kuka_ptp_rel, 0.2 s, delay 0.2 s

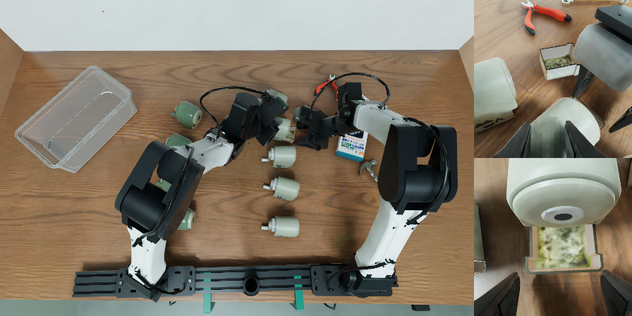R joints -1 126 78 -34 -39 -74, 419 -156 23, 15 63 -76, 97 -24 -1, 56. L joints -32 121 68 19 21 12, 439 -78 90, 49 -70 -52, -81 -59 2, 25. Camera 57 31 795, 35 1 -94, 0 -100 -1

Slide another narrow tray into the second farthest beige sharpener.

R: PTP_REL {A1 0.19, A2 0.42, A3 0.40, A4 -0.15, A5 0.24, A6 0.63}
R: GRIP(31.7)
L: PTP_REL {A1 0.09, A2 0.02, A3 -0.13, A4 0.29, A5 0.28, A6 0.16}
L: GRIP(24.6)
